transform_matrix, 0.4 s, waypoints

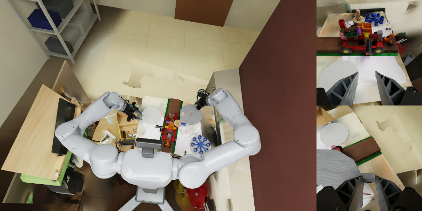R 499 -268 245, 32 38 -87, 82 -58 5, 17. L 369 109 191, -6 -71 -70, -100 9 0, 28. Camera -155 -47 1355, 48 3 -88, 10 -99 2
right matrix: 0.480 0.816 0.320 0.499 0.722 -0.576 0.383 -0.268 0.497 0.047 -0.866 0.245; gripper: 0.017
left matrix: -0.061 -0.996 -0.059 0.369 -0.702 0.085 -0.707 0.109 0.709 -0.002 -0.705 0.191; gripper: 0.028

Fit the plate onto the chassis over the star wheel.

right matrix: 0.127 0.989 0.076 0.477 0.858 -0.148 0.491 -0.163 0.497 0.003 -0.868 0.230; gripper: 0.000
left matrix: -0.063 -0.996 -0.058 0.369 -0.702 0.086 -0.707 0.109 0.709 -0.003 -0.705 0.191
